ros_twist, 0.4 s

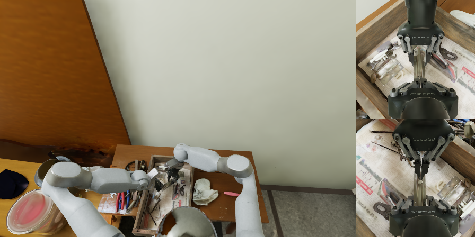R 451 98 20, -22 26 -94, 76 65 0, 32. L 420 134 39, 30 -35 -89, -76 -65 0, 4. Camera -49 13 1200, 68 4 -74, 6 -100 0

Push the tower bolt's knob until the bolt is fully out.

right_twist: {linear: {x: -0.003, y: 0.002, z: 0.000}, angular: {x: -0.01, y: -0.01, z: 0.01}}
right_gripper: {position: 0.047}
left_twist: {linear: {x: -0.016, y: 0.021, z: 0.065}, angular: {x: 0.03, y: -0.03, z: -0.51}}
left_gripper: {position: 0.004}
